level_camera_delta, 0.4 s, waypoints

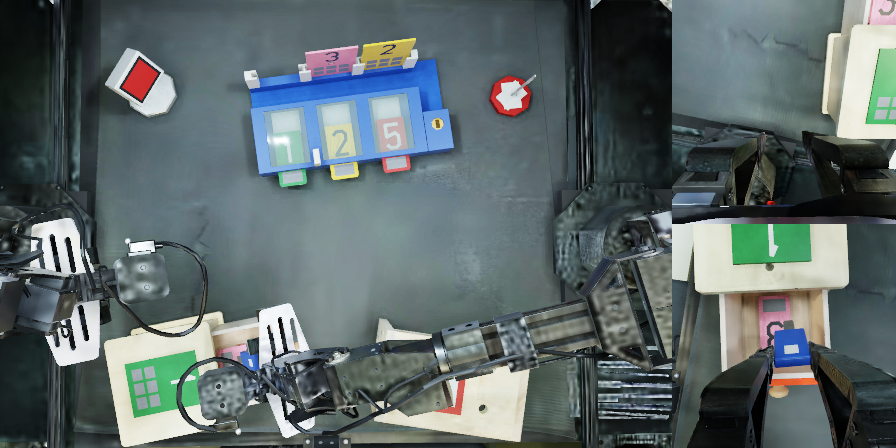R -95 706 -153, -54 84 -10, -18 0 98, 26. L -282 648 -46, 0 100 -1, 20 0 -98, 29. Camera 853, 2 100 5, 100 -2 0

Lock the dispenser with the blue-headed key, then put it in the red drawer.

R489542487499500502488 L500500500500500500501
